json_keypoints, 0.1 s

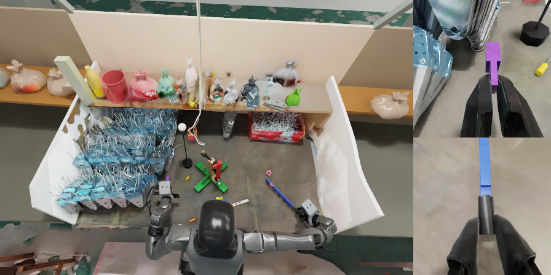R 191 -399 41, 54 44 -72, 66 -75 4, 15. L 258 251 80, 86 15 -48, 16 -99 -2, 6. Camera -134 31 1120, 56 4 -83, 7 -100 1
{"right": {"points": [126.3, -452.2, 126.5, 179.8, -386.1, 40.1, 202.7, -412.1, 41.3]}, "left": {"points": [154.3, 233.6, 138.3, 260.0, 238.5, 80.2, 256.0, 264.1, 80.7]}}

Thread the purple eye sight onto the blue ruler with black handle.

{"right": {"points": [156.1, -457.2, 132.7, 217.9, -400.7, 46.1, 231.6, -415.0, 48.9]}, "left": {"points": [183.4, 205.6, 174.2, 289.8, 197.2, 118.3, 290.3, 217.1, 119.8]}}
